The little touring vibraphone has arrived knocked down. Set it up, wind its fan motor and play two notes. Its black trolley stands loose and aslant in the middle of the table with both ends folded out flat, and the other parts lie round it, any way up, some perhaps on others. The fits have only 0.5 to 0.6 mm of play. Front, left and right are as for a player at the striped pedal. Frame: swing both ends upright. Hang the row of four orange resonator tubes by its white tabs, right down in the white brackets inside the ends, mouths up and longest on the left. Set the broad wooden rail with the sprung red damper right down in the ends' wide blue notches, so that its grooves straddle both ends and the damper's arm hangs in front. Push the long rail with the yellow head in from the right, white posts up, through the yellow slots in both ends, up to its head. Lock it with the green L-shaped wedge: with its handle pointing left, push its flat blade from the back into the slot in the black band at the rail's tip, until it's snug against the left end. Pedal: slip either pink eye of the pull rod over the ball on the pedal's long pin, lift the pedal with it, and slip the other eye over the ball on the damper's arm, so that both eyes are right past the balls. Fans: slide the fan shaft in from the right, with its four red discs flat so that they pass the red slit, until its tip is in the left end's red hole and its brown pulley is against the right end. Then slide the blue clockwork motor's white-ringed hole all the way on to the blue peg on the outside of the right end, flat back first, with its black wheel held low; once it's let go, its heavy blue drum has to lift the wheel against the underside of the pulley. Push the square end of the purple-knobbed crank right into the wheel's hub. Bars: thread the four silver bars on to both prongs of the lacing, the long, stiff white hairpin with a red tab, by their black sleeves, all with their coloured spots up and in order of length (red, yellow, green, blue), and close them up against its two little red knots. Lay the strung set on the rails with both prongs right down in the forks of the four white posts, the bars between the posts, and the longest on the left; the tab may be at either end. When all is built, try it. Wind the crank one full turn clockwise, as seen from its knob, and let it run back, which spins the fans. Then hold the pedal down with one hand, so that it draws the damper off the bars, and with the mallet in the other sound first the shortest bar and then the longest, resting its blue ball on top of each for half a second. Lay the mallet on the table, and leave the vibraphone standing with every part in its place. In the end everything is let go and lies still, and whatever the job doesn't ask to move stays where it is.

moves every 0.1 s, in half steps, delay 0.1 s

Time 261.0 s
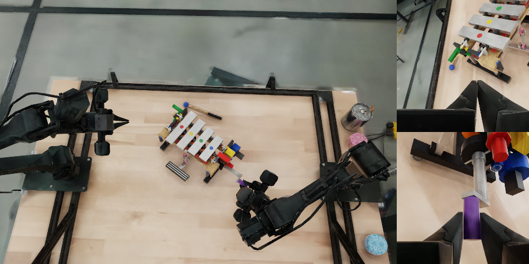C565 R536749316468562572554450568013 L448709353575558530500546411000

hold
R502498504500500500540
R505496510500500500540
R508492507500500500540
R510494505498500498522
R519486485498500498510
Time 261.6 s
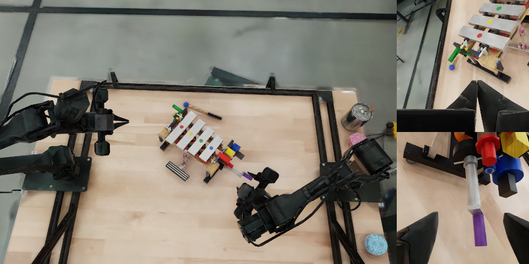C565 R537747318467561572555450567060 L448709353575558530500546411000

R526480466
R527476456
R525478458
R516488475
R507498492
